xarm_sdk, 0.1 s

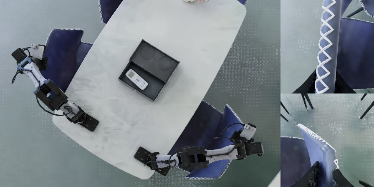R 374 -551 89, 63 4 -78, 9 -100 2, 17. L 167 556 77, 47 8 -88, 34 -94 10, 22. Camera 22 -139 1835, 14 8 -99, 51 -86 0
right.set_servo_cartesian([374.0, -551.3, 89.0, 178.4, -38.8, 6.2])
right.set_gripper_position(150)
left.set_servo_cartesian([166.5, 556.4, 76.9, 173.5, -27.6, 22.9])
left.set_gripper_position(200)

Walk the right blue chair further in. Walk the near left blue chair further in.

right.set_servo_cartesian([393.0, -495.5, 92.4, 187.1, -40.2, 8.8])
right.set_gripper_position(0)
left.set_servo_cartesian([173.1, 574.5, 81.9, 171.4, -32.9, 24.3])
left.set_gripper_position(0)
